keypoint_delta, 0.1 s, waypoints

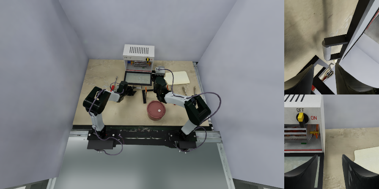R 129 744 593, 6 0 100, 100 0 -6, 38. L -44 933 548, 39 64 67, 5 -74 67, 35. Camera 979, 2 88 47, 100 -2 0

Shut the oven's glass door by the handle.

R499499500505500499496500499 L501499500499500499499495506
